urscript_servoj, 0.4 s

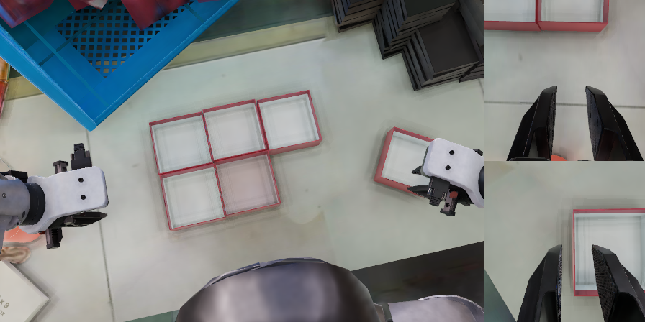R joints 32 -66 -29 -22 23 24 65, 162 -259 75, 28 46 -84, 85 -53 -1, 21. L joints -46 97 -46 -17 -35 15 -67, 215 190 109, 0 -44 -90, -100 -1 1, 21. Camera 105 16 708, 22 -5 -98, -21 -98 0
servoj([0.5577, -1.1530, -0.5113, -0.3789, 0.3942, 0.4130, 1.1418]) # right
rq_move(189) # right
servoj([-0.8068, 1.6955, -0.8073, -0.2924, -0.6077, 0.2564, -1.1723]) # left
rq_move(188) # left

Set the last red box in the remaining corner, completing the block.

servoj([0.5125, -1.1340, -0.4090, -0.3156, 0.3489, 0.3436, 1.1106]) # right
rq_move(186) # right
rq_move(187) # left
